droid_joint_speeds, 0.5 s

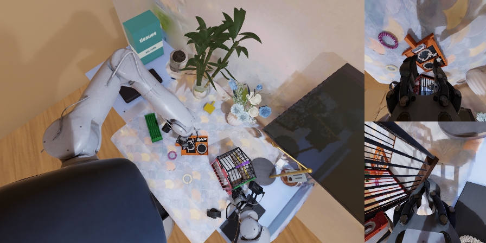R joints -21 -53 -8 -64 12 -17 27, 490 -109 17, 24 67 -70, 50 -71 -50, 0. L joints -9 -43 36 -104 -171 -2 49, 361 221 72, 4 -6 -100, 84 54 0, 35. Camera 230 -11 1020, 15 33 -93, 91 -41 0

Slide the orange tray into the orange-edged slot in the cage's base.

[0.00, 0.00, 0.00, 0.00, 0.00, 0.00, 0.00, 1.00, 0.33, 0.31, -0.35, -0.32, 0.01, -0.61, 0.09, 0.72]
